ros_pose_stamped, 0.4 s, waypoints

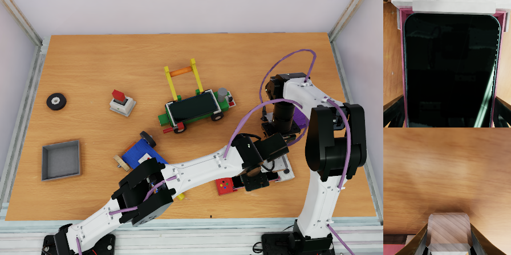R 298 -289 18, -41 -8 -91, 21 -98 0, 32. L 212 -200 30, 6 -29 -96, -98 -22 0, 75. Camera 0 -3 863, 40 -1 -92, -1 -100 1
right_pose: {position: {x: 0.2980, y: -0.2891, z: 0.0184}, orientation: {x: 0.971, y: 0.103, z: -0.215, w: 0.021}}
right_gripper: {position: 0.0318}
left_pose: {position: {x: 0.2124, y: -0.1999, z: 0.0295}, orientation: {x: 0.773, y: -0.617, z: 0.116, w: 0.093}}
left_gripper: {position: 0.0751}

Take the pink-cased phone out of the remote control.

right_pose: {position: {x: 0.2985, y: -0.2921, z: 0.0183}, orientation: {x: 0.972, y: 0.098, z: -0.213, w: 0.017}}
right_gripper: {position: 0.0172}
left_pose: {position: {x: 0.2092, y: -0.1843, z: 0.0275}, orientation: {x: 0.775, y: -0.619, z: 0.099, w: 0.084}}
left_gripper: {position: 0.0609}
